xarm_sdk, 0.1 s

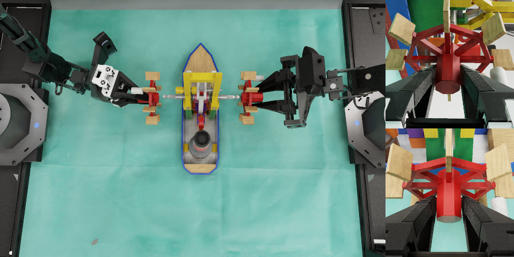R 53 -141 89, 0 87 -50, 100 0 -1, 21. L 53 122 89, -27 -96 0, 2 -1 100, 22. Camera -133 2 687, 19 1 -98, 1 -100 -1
right.set_servo_cartesian([52.9, -140.9, 88.7, -179.3, -60.1, 89.2])
right.set_gripper_position(281)
left.set_servo_cartesian([53.4, 121.6, 88.8, 90.3, 1.2, -16.0])
left.set_gripper_position(287)

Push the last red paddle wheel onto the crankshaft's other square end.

right.set_servo_cartesian([52.9, -131.9, 88.4, -178.6, -60.2, 89.7])
right.set_gripper_position(109)
left.set_servo_cartesian([51.4, 120.6, 86.0, 91.0, 2.0, -17.1])
left.set_gripper_position(114)
